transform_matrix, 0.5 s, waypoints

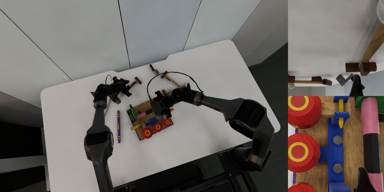R 358 -5 100, 10 46 -88, 98 11 17, 45. L 558 85 46, 28 -64 -71, 92 38 1, 30. Camera 197 119 916, 29 -10 -95, -33 -94 0
right matrix: -0.177 0.979 0.100 0.358 0.879 0.112 0.463 -0.005 0.442 0.170 -0.881 0.100; gripper: 0.045
left matrix: -0.266 0.924 0.275 0.558 0.663 0.382 -0.643 0.085 -0.700 0.012 -0.714 0.046; gripper: 0.030

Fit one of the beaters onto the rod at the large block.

right matrix: -0.177 0.979 0.100 0.359 0.879 0.112 0.463 -0.005 0.442 0.170 -0.881 0.101
left matrix: -0.275 0.923 0.268 0.560 0.664 0.384 -0.642 0.074 -0.695 0.001 -0.719 0.028; gripper: 0.031
